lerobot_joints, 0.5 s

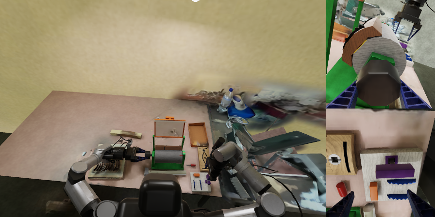R joints 46 -115 -67 -113 -119 85 31, 290 -326 104, -1 5 -100, -100 0 1, 75. L joints 102 151 84 -77 23 -69 17, 404 72 106, 0 -100 1, -94 0 34, 54. Camera -91 -22 1077, 70 -1 -71, 2 -100 3
{"right_j1.pos": 46.2, "right_j2.pos": -114.8, "right_j3.pos": -66.8, "right_j4.pos": -113.1, "right_j5.pos": -118.9, "right_j6.pos": 85.0, "right_j7.pos": 31.4, "right_grip.pos": 73, "left_j1.pos": 102.4, "left_j2.pos": 151.0, "left_j3.pos": 84.0, "left_j4.pos": -77.4, "left_j5.pos": 23.2, "left_j6.pos": -68.6, "left_j7.pos": 17.0, "left_grip.pos": 52}

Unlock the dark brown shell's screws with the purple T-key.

{"right_j1.pos": 44.8, "right_j2.pos": -111.4, "right_j3.pos": -67.7, "right_j4.pos": -116.3, "right_j5.pos": -117.3, "right_j6.pos": 88.1, "right_j7.pos": 32.9, "right_grip.pos": 74, "left_j1.pos": 102.9, "left_j2.pos": 151.1, "left_j3.pos": 84.8, "left_j4.pos": -77.1, "left_j5.pos": 22.6, "left_j6.pos": -68.6, "left_j7.pos": 20.4, "left_grip.pos": 29}
